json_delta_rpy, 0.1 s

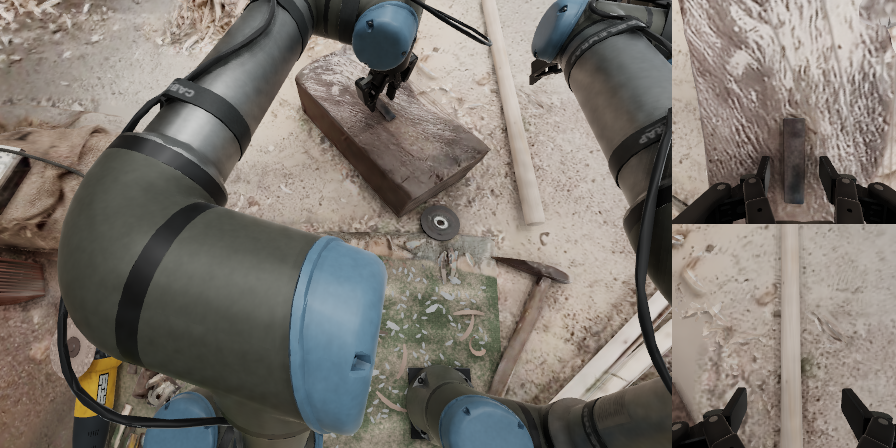R 689 -481 187, 25 0 -97, 0 -100 0, 88. L 644 -99 177, -1 0 -100, 58 -82 0, 51. Camera 187 -4 752, 28 1 -96, 1 -100 0

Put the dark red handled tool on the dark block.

{"left": {"position": {"x": -8.1, "y": 7.5, "z": 21.1}, "grip": 0.55}}
